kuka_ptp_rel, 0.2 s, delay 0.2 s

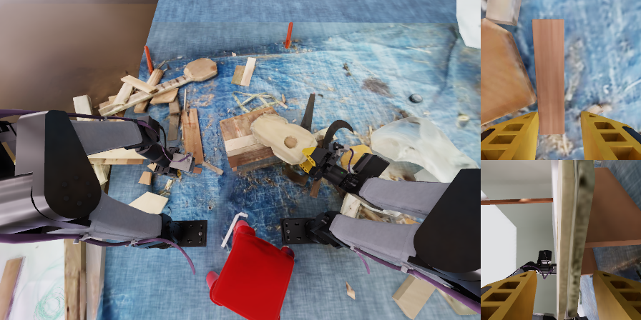R joints -37 86 14 10 -81 29, 242 -207 126, 65 75 -13, -9 -9 -99, 47. L joints 13 103 47 -42 12 114, 235 249 18, -9 -23 -97, -98 19 4, 34. Camera 56 20 596, 34 -2 -94, -2 -100 1

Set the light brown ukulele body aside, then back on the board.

R: PTP_REL {A1 0.02, A2 -0.07, A3 -0.11, A4 0.72, A5 0.01, A6 0.53}
R: GRIP(44.7)
L: PTP_REL {A1 0.00, A2 0.04, A3 -0.03, A4 -0.05, A5 -0.07, A6 0.00}
L: GRIP(32.1)
